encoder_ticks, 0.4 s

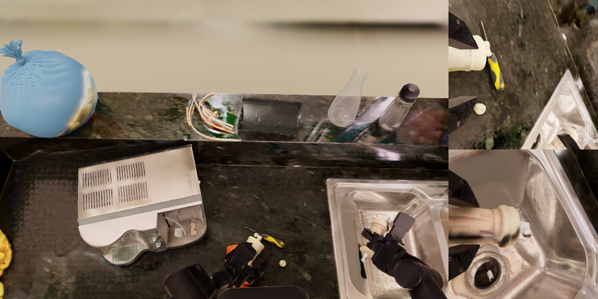R joints 5 -54 13 -95 -93 24 -42, 418 -458 23, 46 -20 -87, -52 -85 -8, 50. L joints 3 28 -41 -128 22 53 11, 332 -37 89, 54 -51 -67, -69 -73 1, 65. Camera 45 44 1298, 49 3 -87, 3 -100 -2
2105,1438,2200,966,993,2326,1565,50,2086,2366,1581,589,2297,2654,2172,65

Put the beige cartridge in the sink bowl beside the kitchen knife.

2112,1442,2195,1071,1062,2333,1673,9,2003,2328,1513,641,2282,2700,2134,66
